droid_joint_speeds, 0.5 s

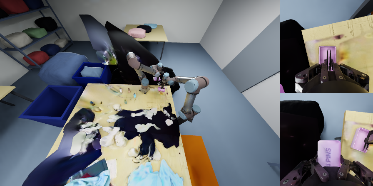R joints 231 -113 145 -123 -90 191, -293 -318 92, 0 0 -100, 77 64 0, 80. L joints -33 -70 109 -129 -90 -53, -184 -146 57, 0 0 -100, 93 36 0, 19. Camera 751 66 1152, -46 -34 -82, -59 80 0

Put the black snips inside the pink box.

[0.00, 0.00, 0.00, 0.00, 0.00, 0.00, 0.26, 0.00, 0.02, 0.01, -0.03, 0.00, 0.00, 1.00]
